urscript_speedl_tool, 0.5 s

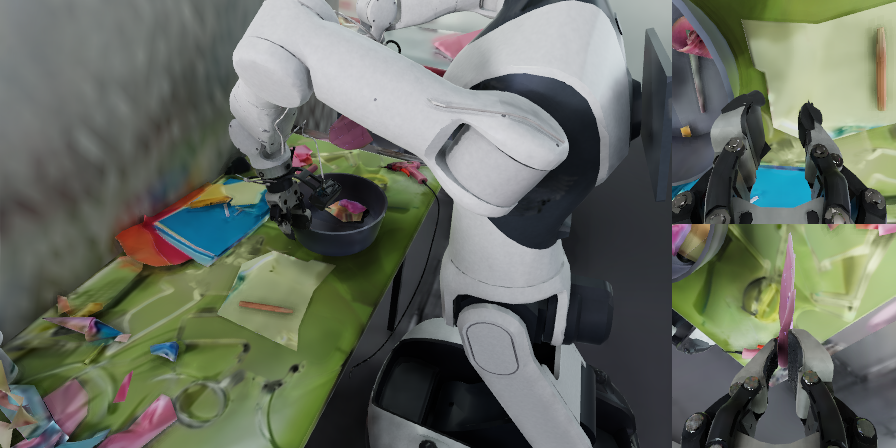R 57 498 1135, -19 97 -15, -37 7 93, 8. L -91 609 716, 23 97 -12, -47 0 -88, 26. Camera 729, 0 64 77, 100 0 0

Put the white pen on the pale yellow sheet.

speedl(in_tool([0.000, 0.000, 0.000, 0.00, 0.00, 0.00]), a=5) # right
rq_move(255) # right
speedl(in_tool([-0.008, -0.109, 0.007, -0.05, -0.01, 0.18]), a=5) # left
rq_move(207) # left
